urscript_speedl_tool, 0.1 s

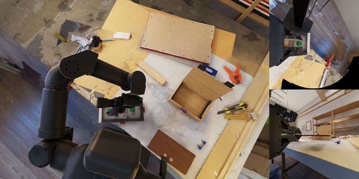R 174 890 -141, 17 -2 99, -4 100 3, 4. L -142 845 133, -51 86 -1, -5 -2 100, 31. Camera 957, 1 96 29, 100 -1 0

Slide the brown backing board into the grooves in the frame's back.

speedl(in_tool([0.008, -0.040, 0.045, 0.03, -0.02, 0.07]), a=5) # right
rq_move(255) # right
speedl(in_tool([-0.002, 0.000, -0.003, 0.00, 0.00, 0.00]), a=5) # left
rq_move(185) # left
